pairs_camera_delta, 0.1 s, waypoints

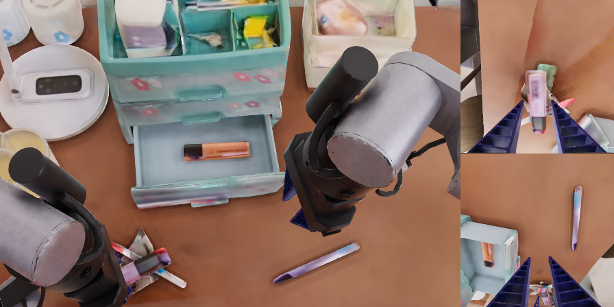R 82 71 828, -17 35 92, 31 91 -29, 29. L -145 164 839, 16 37 92, -41 -82 40, 42. Camera 859, 0 -44 -90

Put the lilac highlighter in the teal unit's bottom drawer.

R: position x=+22 y=+25 z=-2 rotation rx=-3.8 ry=-0.9 rz=-2.6 grip=-1 | L: position x=-1 y=+1 z=+1 rotation rx=-0.2 ry=-0.1 rz=+0.2 grip=-1
